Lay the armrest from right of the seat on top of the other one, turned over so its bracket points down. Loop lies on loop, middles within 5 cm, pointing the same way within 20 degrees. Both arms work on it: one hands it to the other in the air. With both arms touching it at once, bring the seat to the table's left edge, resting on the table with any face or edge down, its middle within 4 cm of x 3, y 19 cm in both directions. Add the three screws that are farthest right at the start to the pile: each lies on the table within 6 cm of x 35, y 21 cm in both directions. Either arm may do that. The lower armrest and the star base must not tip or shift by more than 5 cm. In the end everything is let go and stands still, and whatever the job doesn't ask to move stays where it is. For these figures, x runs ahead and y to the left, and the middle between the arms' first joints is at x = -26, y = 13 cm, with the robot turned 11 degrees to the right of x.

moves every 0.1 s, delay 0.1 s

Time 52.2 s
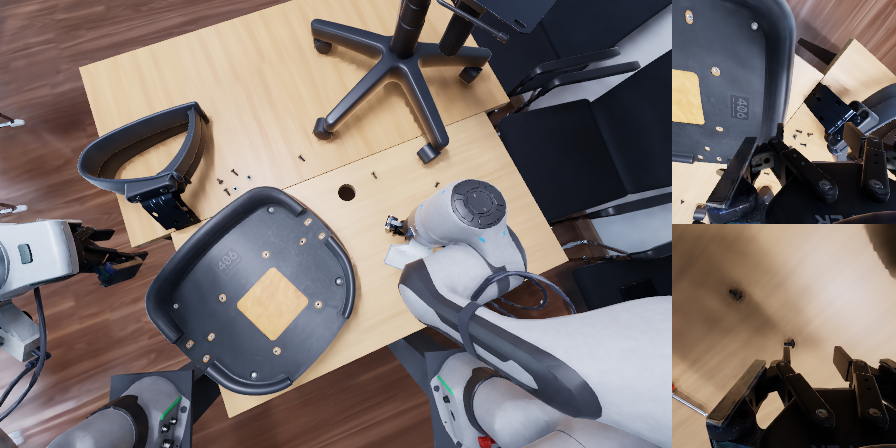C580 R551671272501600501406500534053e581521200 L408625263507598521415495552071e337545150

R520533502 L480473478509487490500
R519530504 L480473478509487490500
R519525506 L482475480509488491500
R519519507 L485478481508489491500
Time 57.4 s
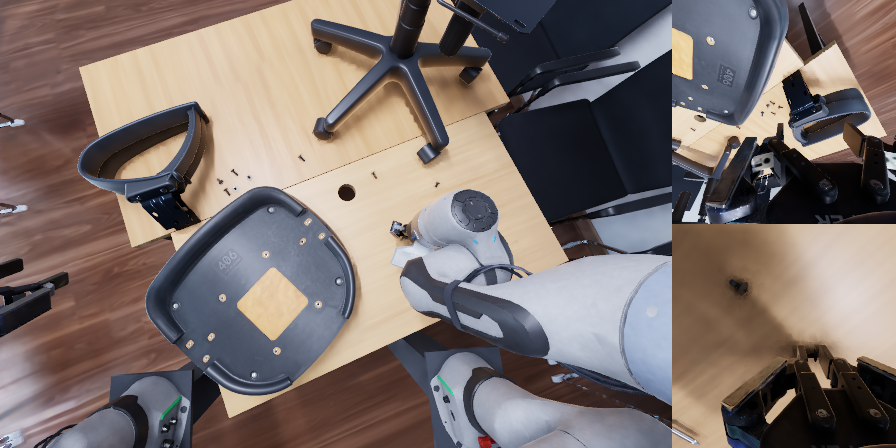C580 R556684273500600500405500532019e578525213 L393608252514588545404501528071e340577113

R500500500500500500483
R500500500500500500483
R500500500500500500483
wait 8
R500492501
R499484501
R490471512
R482460523
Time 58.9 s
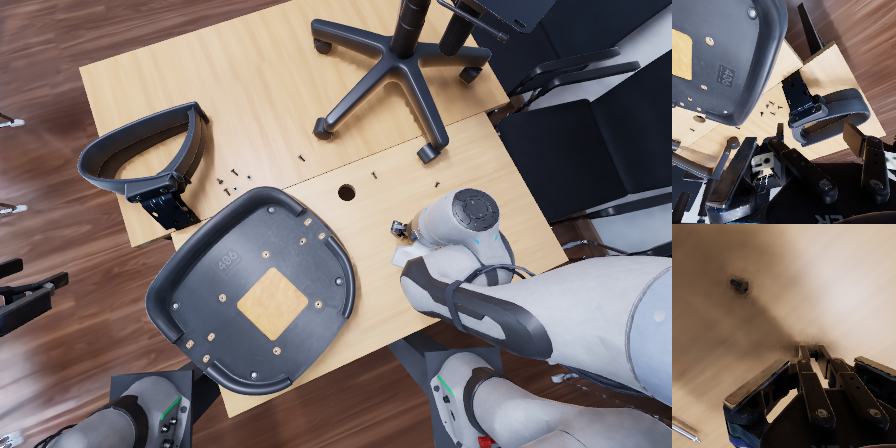C580 R556683273500600500405500532017e578524211 L392608252513588545404501527071e340577113

R472456534500496499490
R466457541501491499490
R467471539501484499490
R472485535502478498490
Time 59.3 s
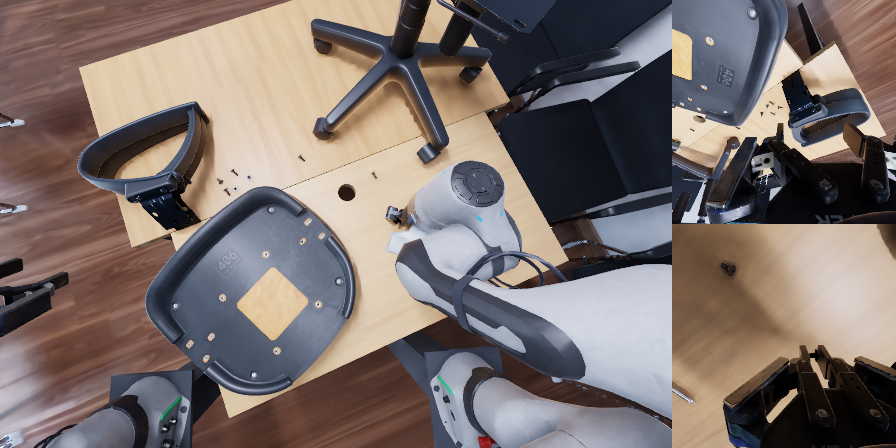C580 R549670281500600501404500528017e580522205 L392608252513588545404501527071e340577113

R478496532502474497490
R482503531502472497490
R482506532501471496490
R481507533501471496490
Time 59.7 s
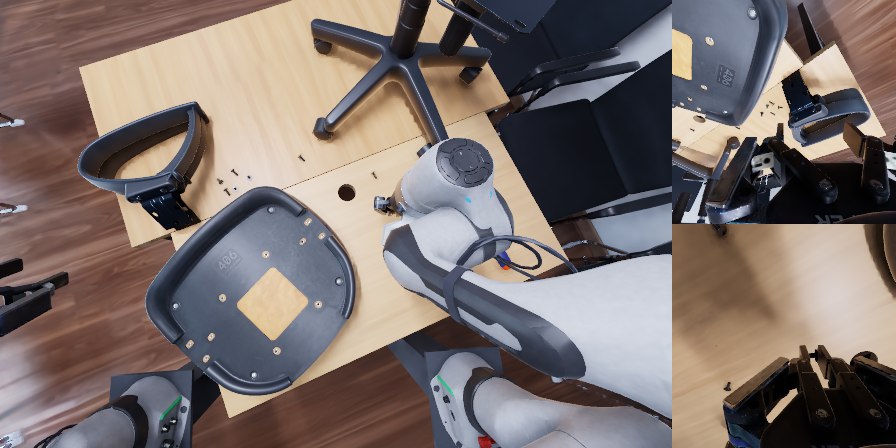C580 R542664288499600504400499505017e578522205 L392608252513588545404501527071e340577113

R480507535502471495490
R480507535502471496490
R480507535502471496490
R481507535502471496490
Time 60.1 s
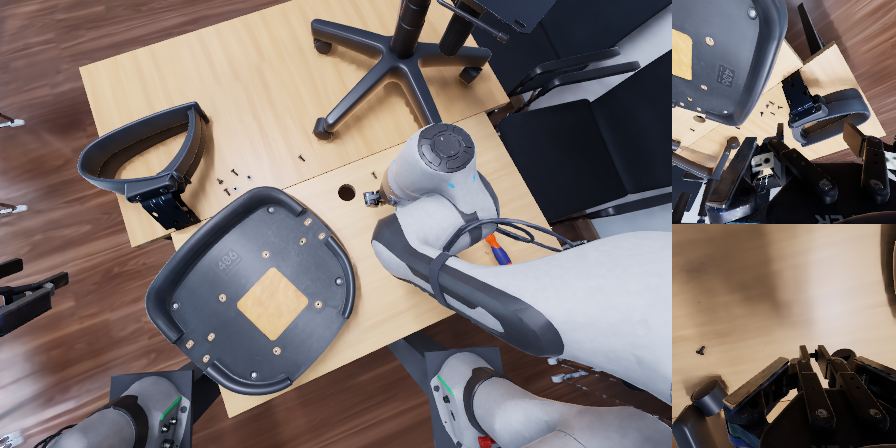C580 R536663295500600507402501478017e576524209 L392608252513588545404501527071e340577113

R481506536502471495490
R482506536502471495490
R482507536502471496490
R482507536502471496490
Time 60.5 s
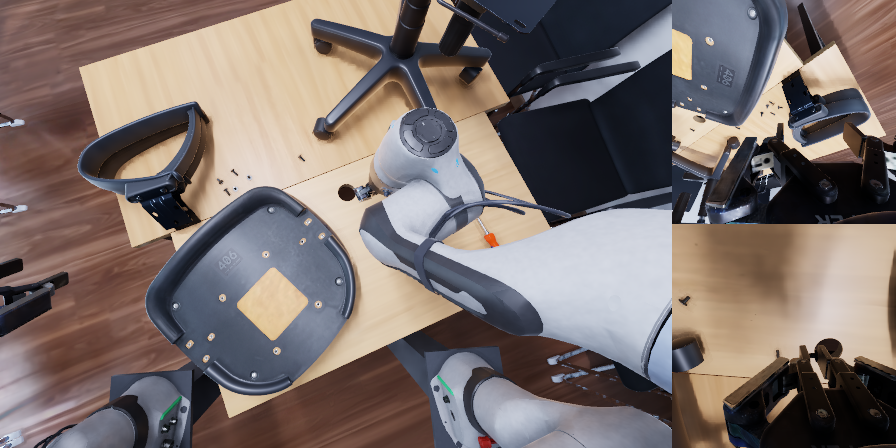C580 R530662302500599510412504453017e574526213 L392608252513588545404501527071e340577113

R480508536502471496490
R478508535503471496490
R473509534503471496490
R470509532503471496490
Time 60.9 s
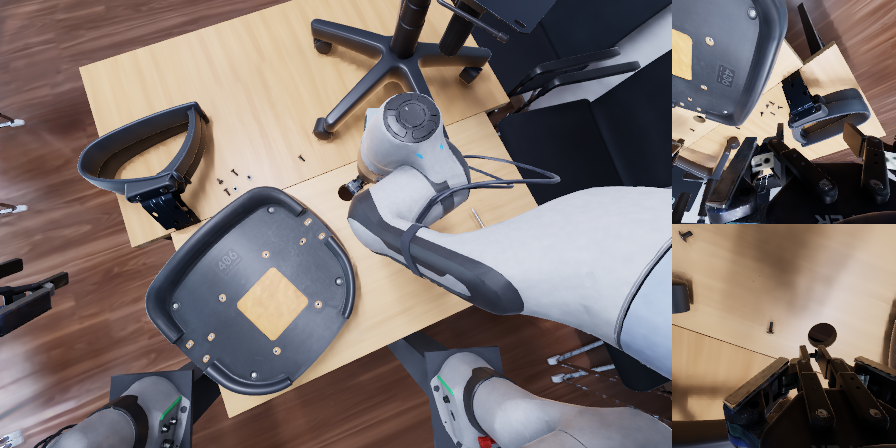C580 R524660308498599513428508431017e573528217 L392608252513588545404501527071e340577113

R464510531502471496490
R461510530502471496490
R457511528502472496490
R454512527502473496490
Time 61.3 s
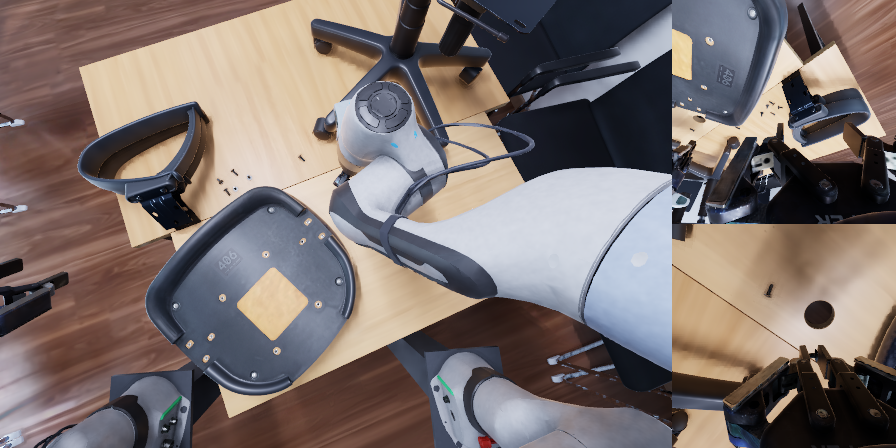C580 R513659313496599515450512414017e570531222 L392608252513588545404501527071e340577113

R465513523502480497490
R463514521502481497490
R461514520502480497490
R463513518502481497490
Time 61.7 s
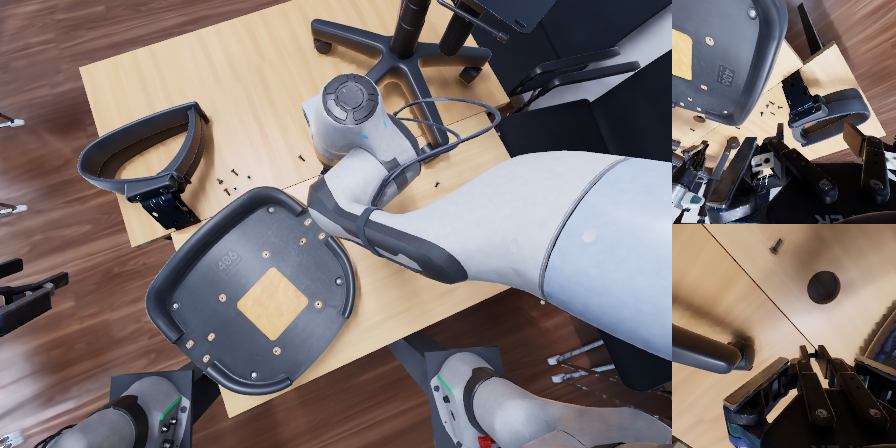C580 R501659317494598517469514406017e567535226 L392608252513588545404501527071e340577113

R458513518502480497490
R455513519502479496490
R459514519502481496490
R456515520502480497490
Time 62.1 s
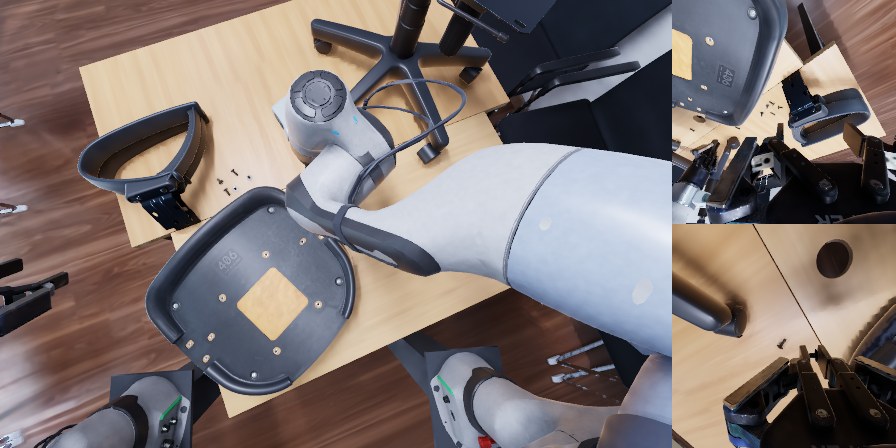C580 R489659318492598517487516402017e564539230 L392608252513588545404501527071e340577113

R455516520502479497490
R460516520502481497490
R457516520503481497490
R455517520503479497490
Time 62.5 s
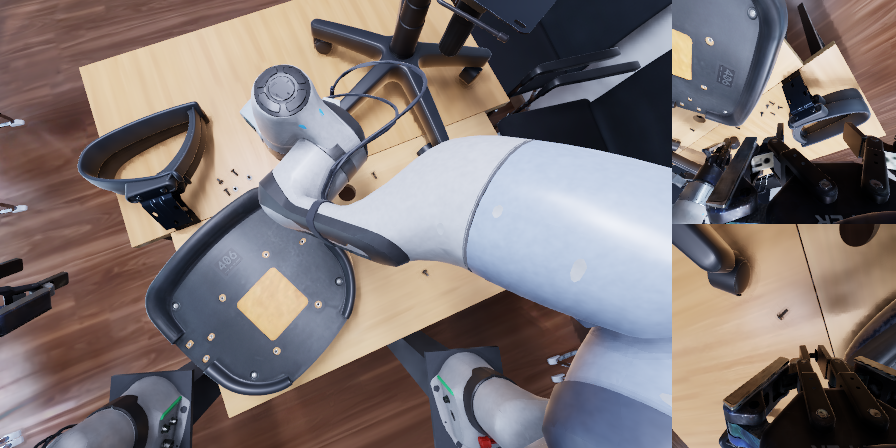C580 R477659320490598517506518402017e559544234 L392608252513588545404501527071e340577113

R461517519503482497490
R458518520502481497490
R457518521503479497490
R463518520503482497490
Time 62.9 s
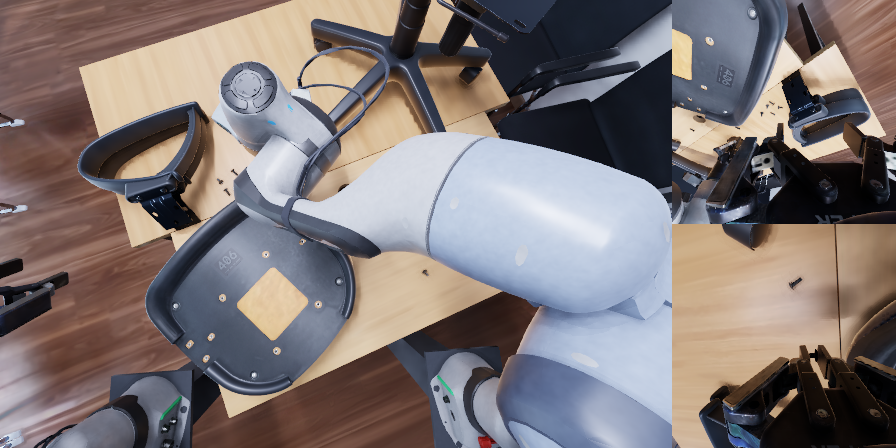C580 R465659321488598517524520405017e555550237 L392608252513588545404501527071e340577113

R460519521503481497490
R458521521503479497490
R465520519503482497490
R461521520503481498490
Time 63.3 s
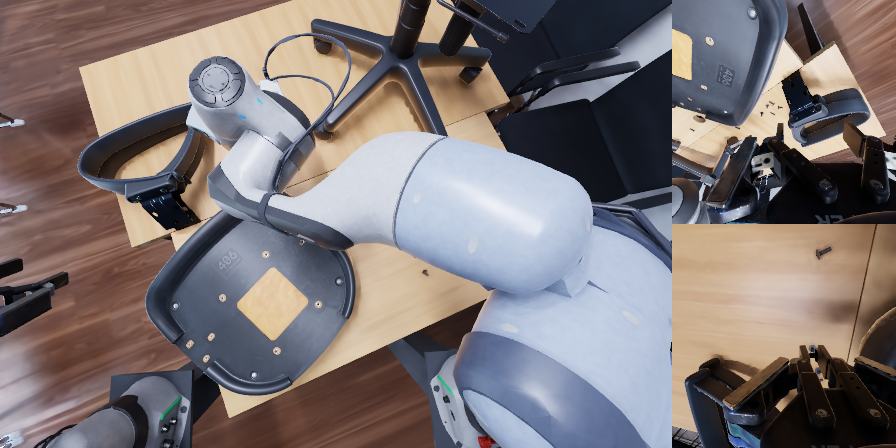C580 R453659323486598517542521412017e550558240 L392608252513588545404501527071e340577113

R459522521503480498490
R466521520503483498490
R467530521503484498490
R469539521503485497490
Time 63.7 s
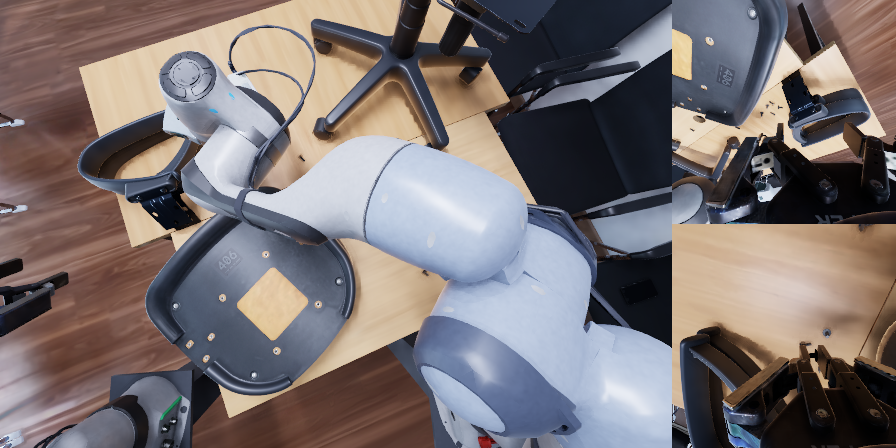C580 R442660324484597516558522422017e544567242 L392608253513588545404501527071e340577113

R477538519503488498490
R485544518502493498490
R495546517502496499490
R502544516502498498490
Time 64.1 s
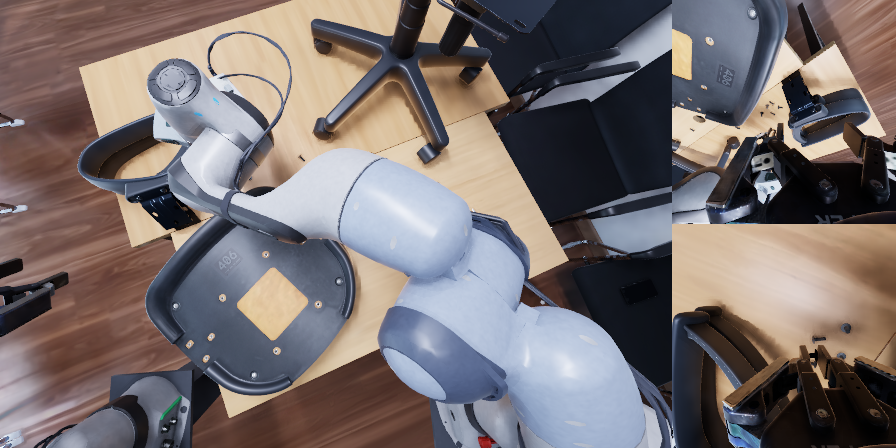C580 R434666325482597515566523429017e538579242 L392608253513588545404501527071e340577113

R504539515502499498490
R503534514503499498490
R502531512503499499490
R502529512503499499490
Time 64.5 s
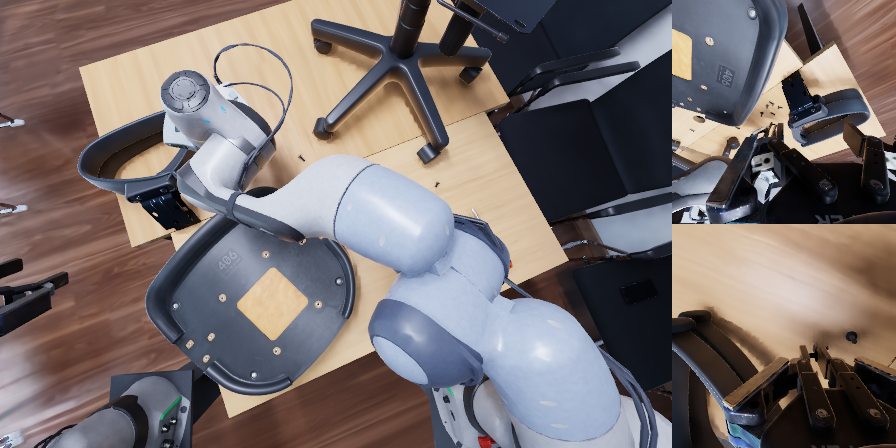C580 R434673326483598513567522429017e537585243 L392608253513588545404501527071e340577114

R503526512503499499490
R503526512503499499490
R503526513504499499490
R503525512504499499490
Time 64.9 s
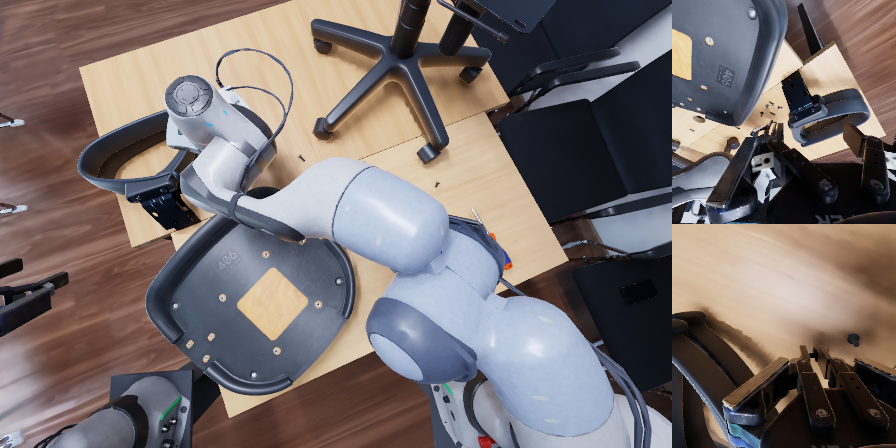C580 R434676326483598513566521428017e536587243 L392608253513588545404501527071e340577114

R503526512504499499490
R504526512504499498490
R504523512504499498490
R504521512504499498490
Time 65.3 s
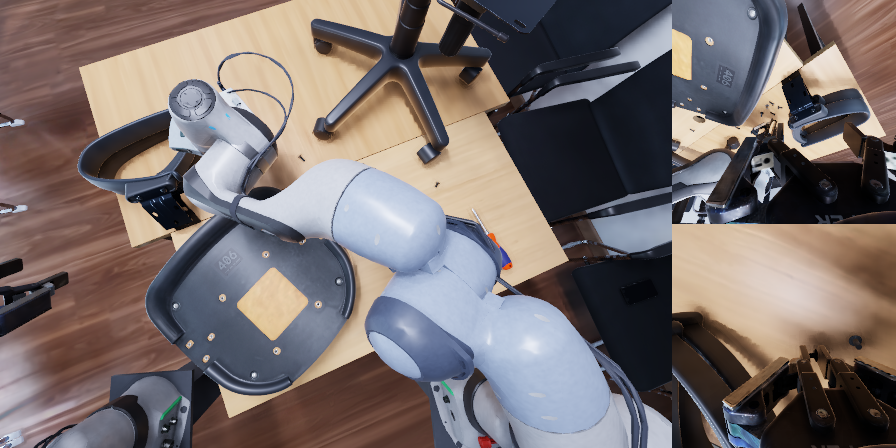C580 R434678326482598513566522429017e536588243 L392608253513588545404501527071e340577114

R504520512504499498490
R504519513504499498490
R504519513504499498490
R504518511503499499490
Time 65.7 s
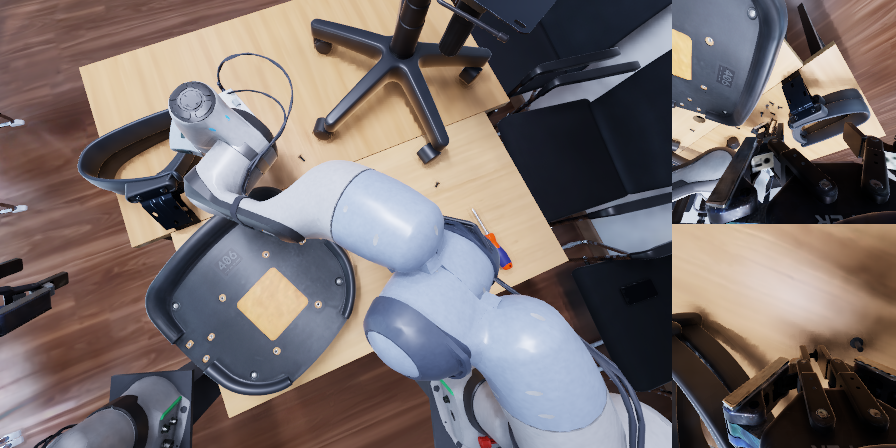C580 R434679327483598514567522429017e536589243 L392608253513588545404501527071e340577114

R502514508
R500507505
R500500503
R500498500
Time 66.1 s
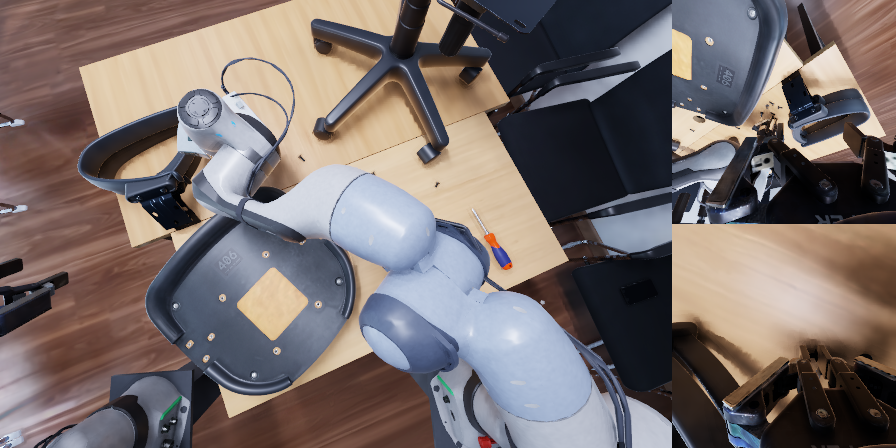C580 R435684329483597516568523430017e535594243 L392608253513588545404501527071e340577114

R501498499
R501498498
R501498498
R502498498
R502498498
R502498498
R502498498
R502498498
R502498498499500499514
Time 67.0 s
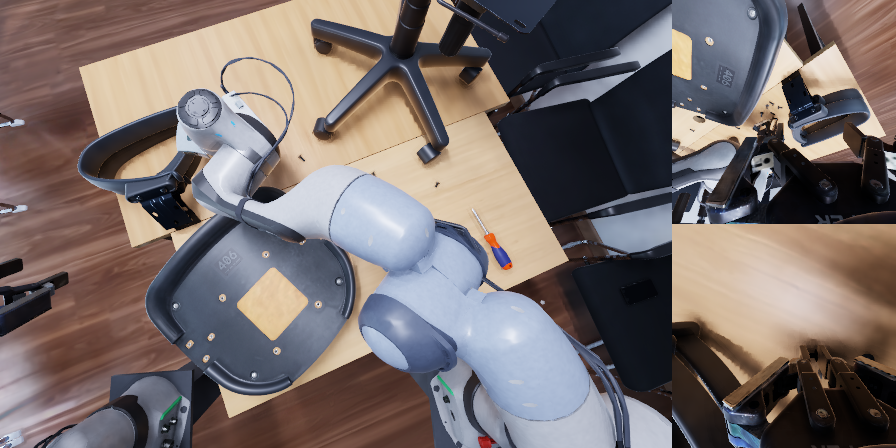C580 R435683329483597517568524430017e535594243 L392608253513588545404501527071e340577114

R502499498499500499509
R502500498499500499509
hold
hold
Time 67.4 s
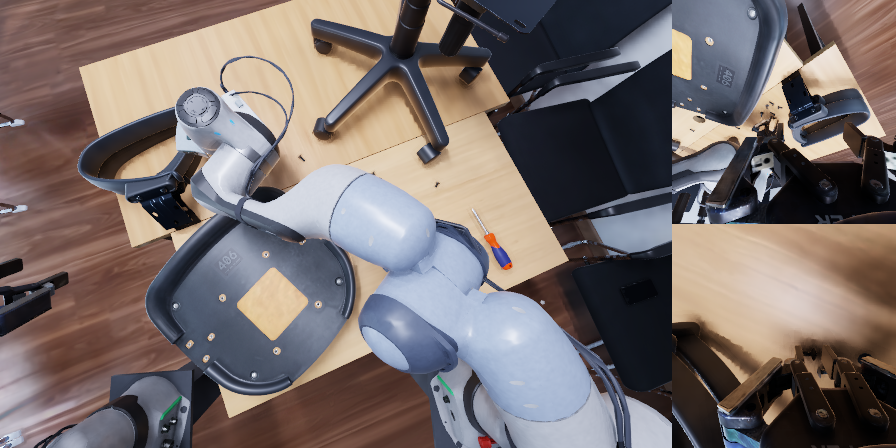C580 R435683329484597516568523430027e535594243 L392608253513588545404501527071e340577114

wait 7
R499492500
R499483500
R500464500
R501448499
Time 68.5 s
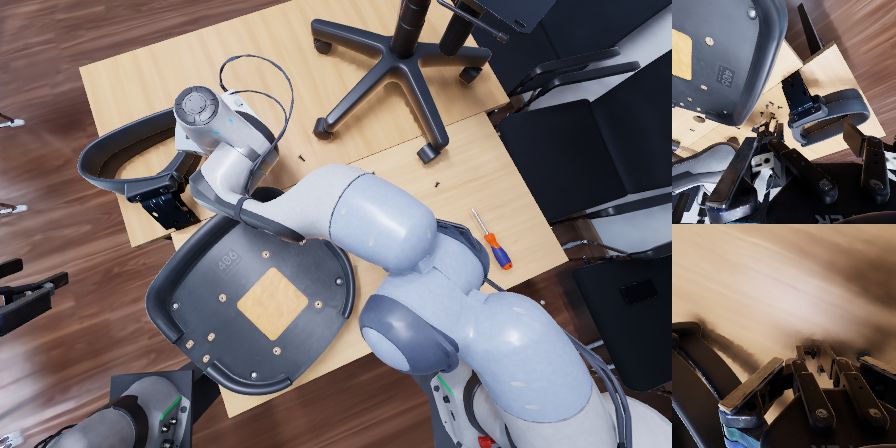C580 R435681329484597517568523430026e535592243 L392608253513588545404501527071e340577114

R515449496498505500527
R529457492497510500527
R534473491496512500527
R544486489495514500514
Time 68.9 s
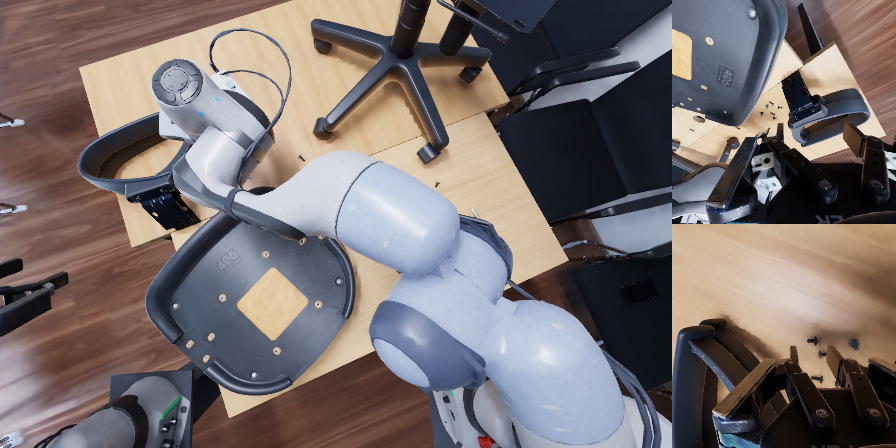C580 R437667330486597518566523428045e538582243 L392608253513588545404501527071e340577114

R548494488495516501500
R545498489496516501500
R547498487496517501500
R548496485497518501500
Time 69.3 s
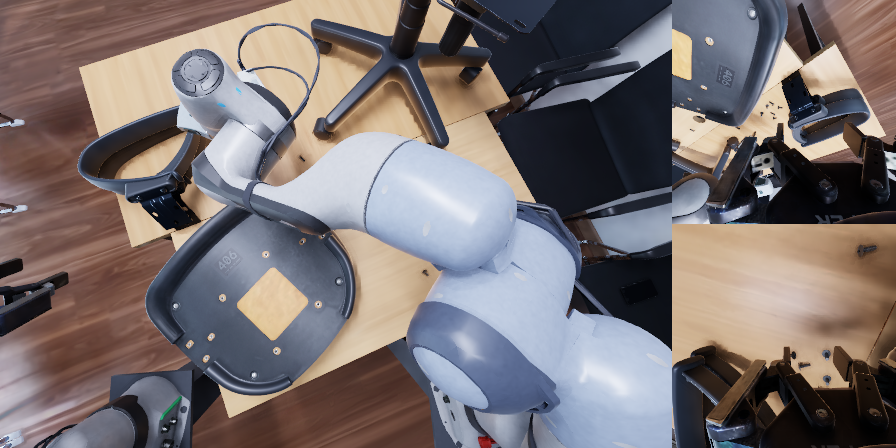C580 R450664328489598516556519419053e545568243 L392608253513588545404501527071e340577114

R542495485497517501500
R543495481497517501500
R543495479497518501500
R539495479498517502500
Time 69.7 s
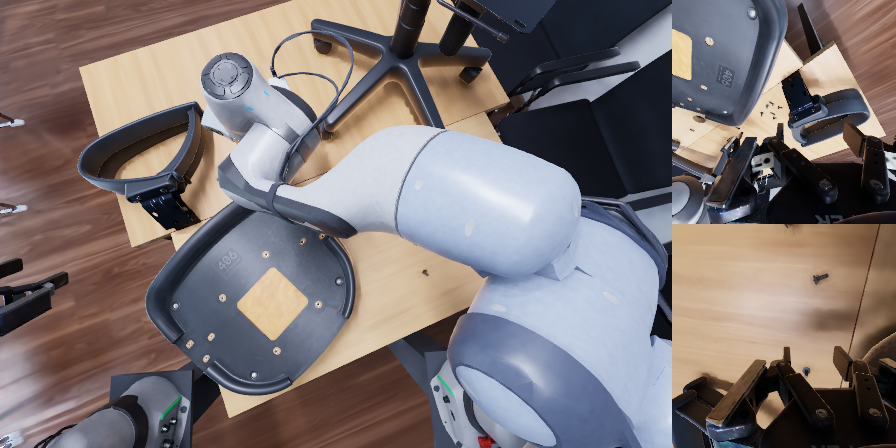C580 R463664325494599514543515411053e551558241 L392608253513588545404501527071e340577114

R539496477498517502500
R539496474498518502500
R535496475498517502500
R535496472498517502500
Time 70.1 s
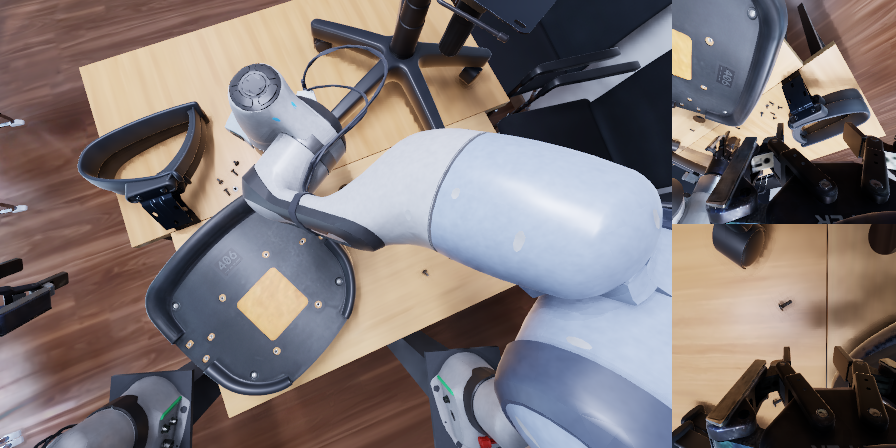C580 R476664319497599512529512405053e557549237 L392608253513588545404501527071e340577114

R535496471498518502500
R532496473499517502500
R533496473499517502500
R534496472499518502500
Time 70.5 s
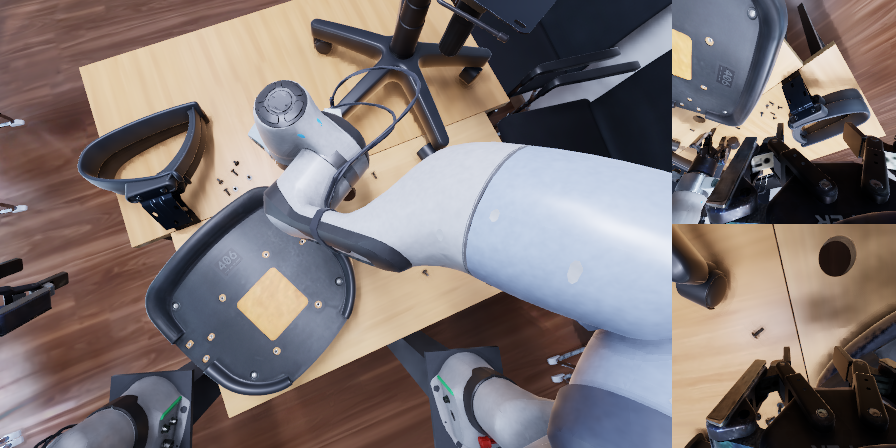C580 R487665311500600510514510402053e561542232 L392608253513588545404501527071e340577114

R531496474499517502500
R532496473499517502500
R533496473499518502500
R529496475499517502500
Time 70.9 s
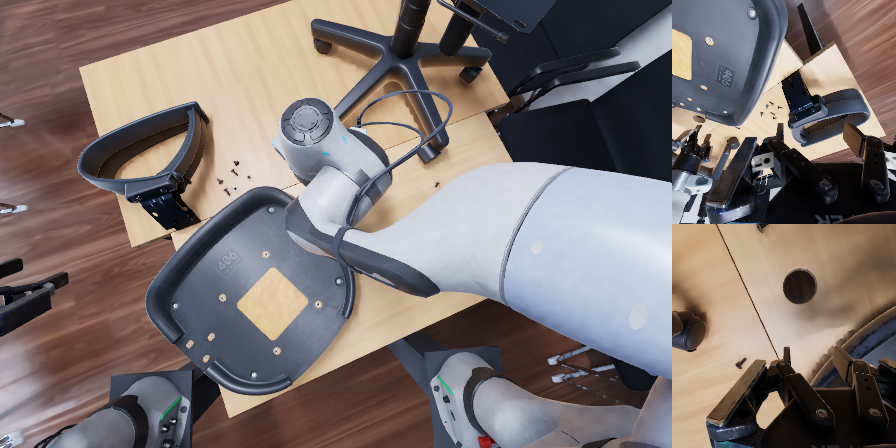C580 R498666303503600507499507400053e564536226 L392608253513588545404501527071e340577114

R531495475499517502500
R531495474500517502500
R528495477500516502500
R530495476500517502500
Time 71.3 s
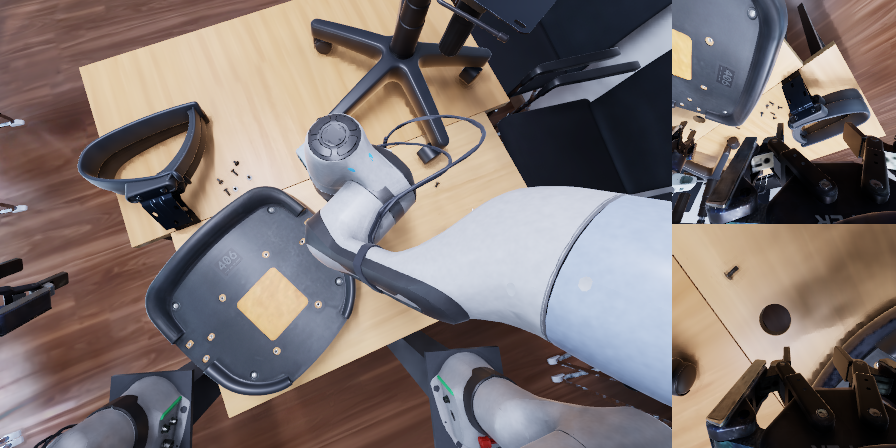C580 R508666295505600503484504401053e568531221 L392608253513588545404501527071e340577114

R531495475500518502500
R528495478500517502500
R530495477500517502500
R531495476500517502500
